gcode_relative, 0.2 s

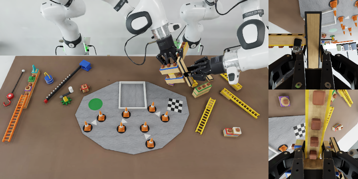R 420 194 197, 45 42 -79, 28 77 57, 33. L 483 233 240, -27 -74 -61, 93 -38 4, 31. Camera 1055 -45 890, -59 4 -81, 3 100 3

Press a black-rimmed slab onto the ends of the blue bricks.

T1 G91 G1 X0.0 Y0.0 Z0.0 A0.0 B0.0 C0.0 S0.0
T2 G91 G1 X-0.8 Y-0.7 Z-0.1 A1.8 B-1.7 C1.1 S0.0
